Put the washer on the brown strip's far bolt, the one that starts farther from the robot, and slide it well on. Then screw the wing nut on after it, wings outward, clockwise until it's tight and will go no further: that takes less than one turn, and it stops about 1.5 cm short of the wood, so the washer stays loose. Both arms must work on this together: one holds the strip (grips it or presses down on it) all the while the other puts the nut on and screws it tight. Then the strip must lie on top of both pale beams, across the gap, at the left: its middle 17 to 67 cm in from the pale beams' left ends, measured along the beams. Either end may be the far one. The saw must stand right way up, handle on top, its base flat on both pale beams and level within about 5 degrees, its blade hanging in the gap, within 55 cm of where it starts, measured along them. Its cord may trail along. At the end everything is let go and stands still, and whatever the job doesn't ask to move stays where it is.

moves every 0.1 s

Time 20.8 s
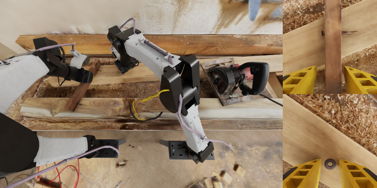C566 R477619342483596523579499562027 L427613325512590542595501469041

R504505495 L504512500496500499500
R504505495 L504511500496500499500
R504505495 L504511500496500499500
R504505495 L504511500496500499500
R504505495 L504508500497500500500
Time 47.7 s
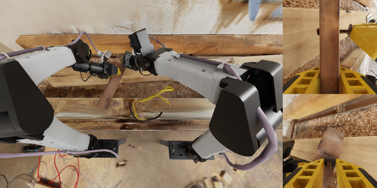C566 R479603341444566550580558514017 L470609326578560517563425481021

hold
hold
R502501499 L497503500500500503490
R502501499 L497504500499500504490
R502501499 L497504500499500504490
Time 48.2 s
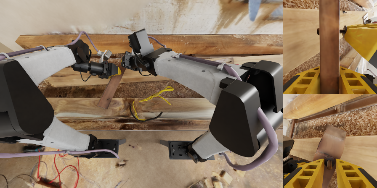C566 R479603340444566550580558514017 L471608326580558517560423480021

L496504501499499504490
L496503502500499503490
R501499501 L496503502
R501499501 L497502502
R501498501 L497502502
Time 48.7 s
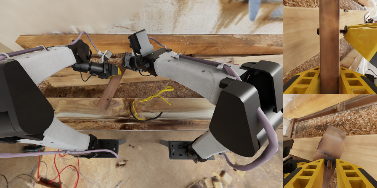C566 R479603340444566549580558514017 L471608326579559516562424480021

R501498501 L498501502
R501498501 L498501501
R501498501
hold
R501498501
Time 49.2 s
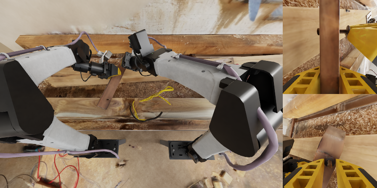C566 R479603340443566549580558514017 L470609326578560516563425480021

R501498501
R499500501
R498501502
R497503503
R496504504
R496504504500500500514
R496504503500500500513
R497504504500500500507
R498504505 L501500498
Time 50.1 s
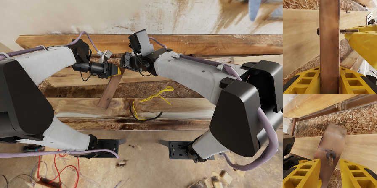C566 R479603340442566548579559514029 L470609326578560517563425480021

R498505505 L501500498
R499505506
R505497504
R511490501
R518484501502499496500
R522476501504497494500
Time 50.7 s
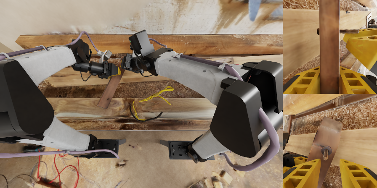C566 R481605338445570545582556512029 L470609326578560517563425480021

R532472513510488481500
R538472522515478469500
R541479530518467461500
R543497534516460456500
R545515534510455455500
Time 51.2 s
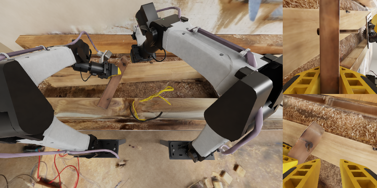C566 R496598343463586534588520543029 L470609326578560517563425480021

R546520533506451456500
R546520533503447460500
R546521533500445463500
R534529527500456474500
R523537521502468483500
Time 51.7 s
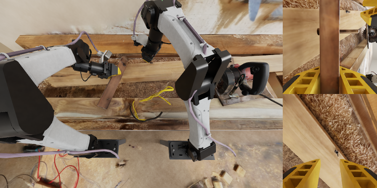C566 R511607352489598517551490586029 L470609326578560517563425480021

R514527510501481490500
R510516503500490493500
R509511501499495495500
R508510501498498496500
R508509501498499497500
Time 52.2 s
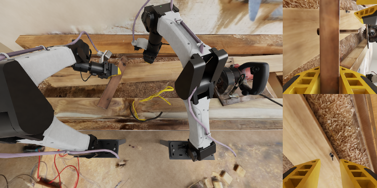C566 R512610354491598518539487591029 L470609326578560517563425480021

R507508501499499497500
R507508501
R505507500
R503506500
R501504500
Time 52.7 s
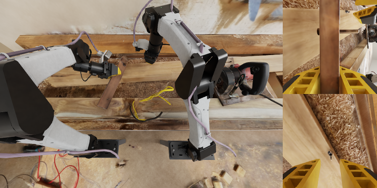C566 R514612354494598517538487591029 L470609326578560517563425480021

R500503500
hold
hold
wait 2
R502504501501498500495
R504507501502496500495
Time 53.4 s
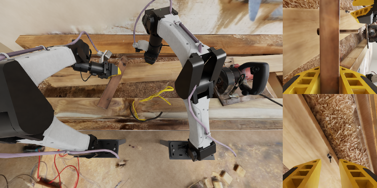C566 R513614354494598517538486591027 L470609326578560517563425480021

R505508499501496500500
R504500499502496500500
R502495500503497501500
R502498499
R502499498
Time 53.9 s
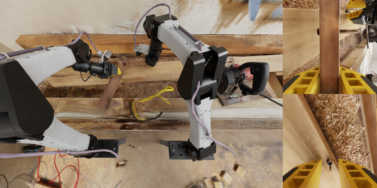C566 R514619355493598518534485593025 L470609326578560517563425480021

R502501498
R502502498
R502504498
R502503498
R503504498
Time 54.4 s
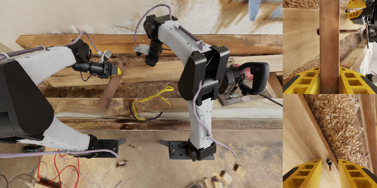C566 R514619355493598519534484593025 L470609326578560517563425480021

R503504498
R503504498
R503504498
R502504498
R503504498
R503504498
R503502498499500499491
R503500498499500499491
R502500498499500499486
R502500498499500500490
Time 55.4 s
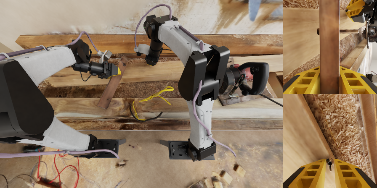C566 R515619355493598519534485593011 L470609326578560517563425480021

R501500498
R501500498
R501500498
R501489498
R500478498
R487465496505485507490
R473456495512471515490
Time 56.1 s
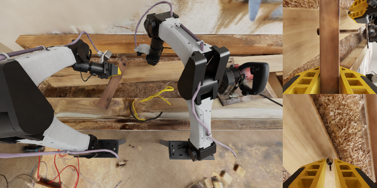C566 R515617353492598515528487595011 L470609326578560517563425480021

R463450484517456520490
R456439476521447524490
R452438472526442525490
R449445469529440525490
R449454466531440523490
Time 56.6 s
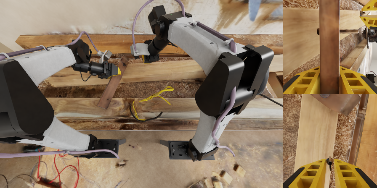C566 R501604347454586524475462589011 L470609326578560517563425480021

R450459464534441523490
R454463467533448521490
R456466467531454519490
R463473475522468514490
R470480481514479510490
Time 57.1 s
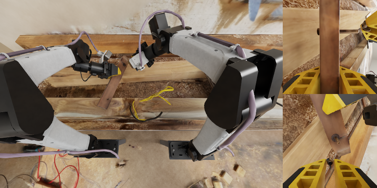C566 R490600340429568518448432552011 L470609326578560517563425480021

R476485488508488507490
R479490491505493506490
R483491491503495505490
R486492490501496504490
R488490491500496504490
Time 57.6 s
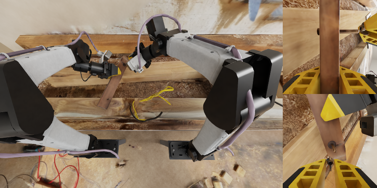C566 R486600339425565517447427544011 L470609326578560517563425480021

R489489492500496504490
R489489492500496504490
R489489493501497503490
R491489494501497503490
R494490497
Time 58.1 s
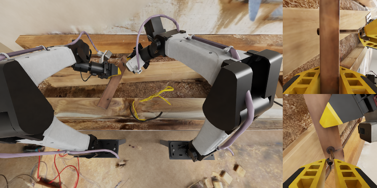C566 R483600337424563514447427543011 L470609326578560517563425480021

R497491499
R499492501
R499492501
R500492501
R500493501
R500493501
R499493501
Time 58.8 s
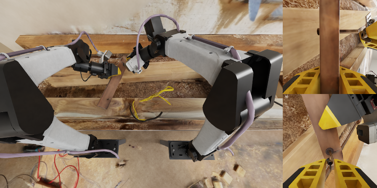C566 R483599337423563513448426543011 L470609326578560517563425480021

R500494501
R500496501
hold
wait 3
R499503502
R497505503
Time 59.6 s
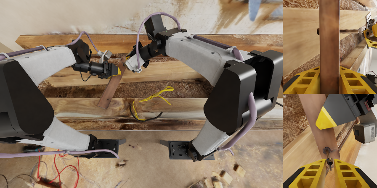C566 R483597337423562515448425541011 L470609326578560517563425480021

R496507504
R496510503
R496514503
R495518503497501498490
R495521503497501498490
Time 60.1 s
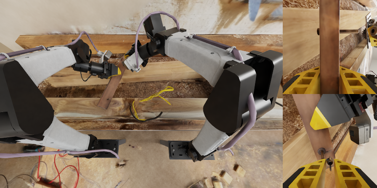C566 R481595338421560516450423539011 L470609326578560517563425480021

R495523504496501498490
R496527504496501497490
R496530504495501496490
R497528503495501496490
R499526503495501496490
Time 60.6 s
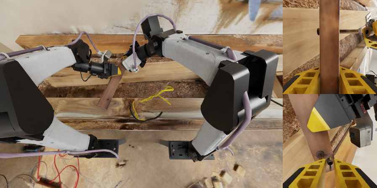C566 R479597338421559516450423539011 L470609326578560517563425480021

R501523504496501497490
R501522504496501497490
R501523503496501497490
R501523503496501497490
R502519502497501497490
R502512501498501498490
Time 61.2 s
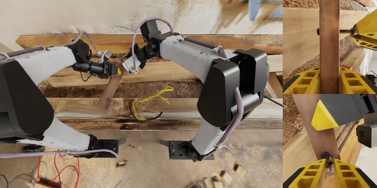C566 R479601339422561514448425541011 L470609326578560517563425480021

R502506500
R501505500
R501505500
R501505499
R501504499
R501504499
R501504499
R501504499
R501504499
R501503499
R501503499
